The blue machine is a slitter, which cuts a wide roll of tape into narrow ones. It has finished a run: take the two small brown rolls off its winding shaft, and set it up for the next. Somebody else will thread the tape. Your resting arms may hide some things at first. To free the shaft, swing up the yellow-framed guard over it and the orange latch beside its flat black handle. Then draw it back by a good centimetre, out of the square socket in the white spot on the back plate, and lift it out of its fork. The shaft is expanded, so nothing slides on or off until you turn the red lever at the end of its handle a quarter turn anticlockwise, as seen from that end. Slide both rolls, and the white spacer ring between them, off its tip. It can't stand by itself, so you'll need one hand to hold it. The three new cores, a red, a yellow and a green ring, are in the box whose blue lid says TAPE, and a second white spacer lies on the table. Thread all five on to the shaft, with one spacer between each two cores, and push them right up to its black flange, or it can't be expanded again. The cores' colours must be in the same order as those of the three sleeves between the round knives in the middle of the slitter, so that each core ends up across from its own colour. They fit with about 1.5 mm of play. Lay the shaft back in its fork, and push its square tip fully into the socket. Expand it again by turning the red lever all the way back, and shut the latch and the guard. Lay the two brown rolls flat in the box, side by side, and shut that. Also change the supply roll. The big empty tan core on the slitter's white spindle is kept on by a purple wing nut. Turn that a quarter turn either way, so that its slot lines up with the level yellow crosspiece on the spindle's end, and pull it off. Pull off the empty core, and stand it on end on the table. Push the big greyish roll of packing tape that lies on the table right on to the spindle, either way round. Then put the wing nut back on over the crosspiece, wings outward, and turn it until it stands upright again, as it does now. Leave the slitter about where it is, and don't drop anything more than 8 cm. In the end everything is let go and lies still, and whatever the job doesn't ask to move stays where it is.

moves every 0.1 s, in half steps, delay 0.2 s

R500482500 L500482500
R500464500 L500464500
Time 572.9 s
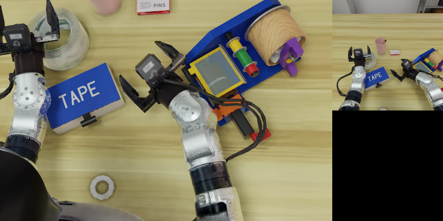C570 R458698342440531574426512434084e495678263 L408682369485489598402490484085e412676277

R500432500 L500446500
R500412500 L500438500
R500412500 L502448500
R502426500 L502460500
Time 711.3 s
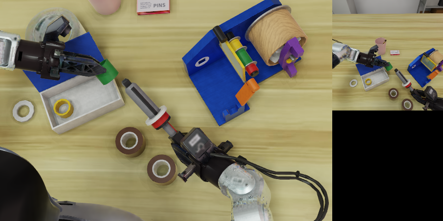C570 R475705305435547559430494429020e510669234 L451685332590543494466579552034e395647298

L512480505487496487500
L506482506494496492500
L504484506
L504486504
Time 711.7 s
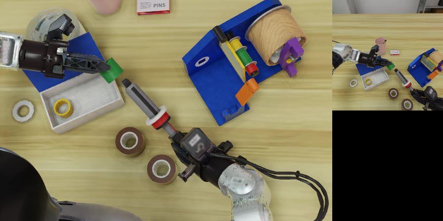C570 R475705305435547559430494429020e510669234 L453683332593537493470584544034e397647298

L502486506
L502486506
L500488504
L500494502
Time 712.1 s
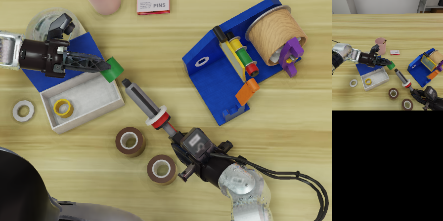C570 R475705305435547559430494429020e510669234 L453682332593536493470585544034e397647299

L502496502
hold
hold
hold
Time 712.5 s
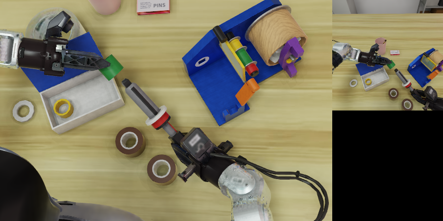C570 R475705305435547559430494429020e510669234 L453681332593535494471585544034e397647299

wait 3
L506506494
L513510487
L519514479
L517514481
L517514481
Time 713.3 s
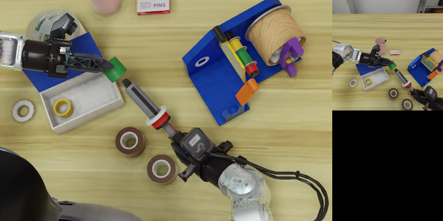C570 R475705305435547559430494429020e510669234 L456683331593536493471585544034e397648298

L517514481502500502500
L519516477
L523516477
L525520475
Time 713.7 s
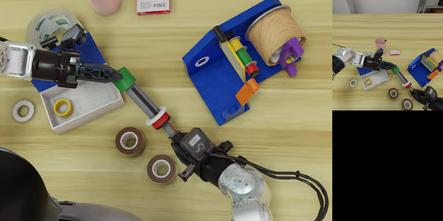C570 R475705305435547559430494429020e510669234 L458685328593536493470585544034e396651296

L527522473
L517514479
L515514481
L517514481
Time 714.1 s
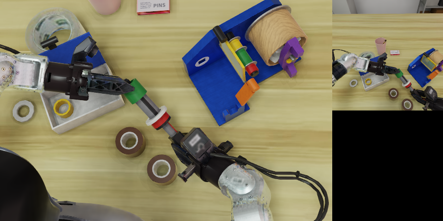C570 R475705305435548559430494429020e510669234 L462689323593537493470584545034e395654294

L517514481
L511510487
L509508489
L509510488
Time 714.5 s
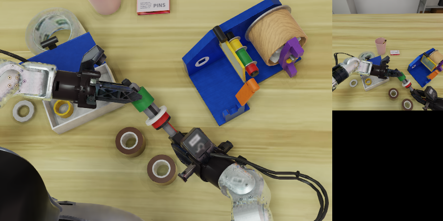C570 R475705305435548559430494429020e510669234 L465691321593537493470584545034e395656293

L509510486
L511510485
L511510485e503520488
L509508488e503520488
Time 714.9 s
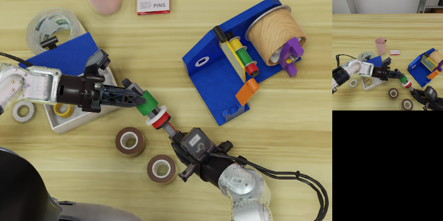C570 R475705305435548559430494429020e510669234 L467692319593537493470584545034e395658292

L504506492
L500504496
L500504496
L500504494
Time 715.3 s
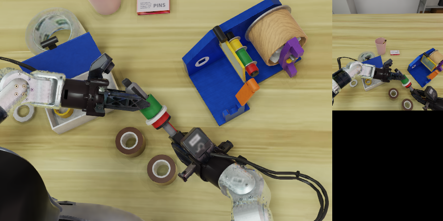C570 R475705306435547560430494429020e510669234 L468693318593536494470585544034e396660291

L500504494
L500502496
hold
hold
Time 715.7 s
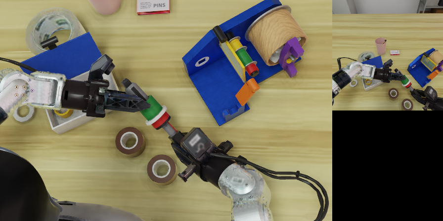C570 R475705305435547559430494429020e510669234 L468693318593536493470585544034e396660291

L500502498498500500514
L500502498498500500512
L500502498500500500507
hold
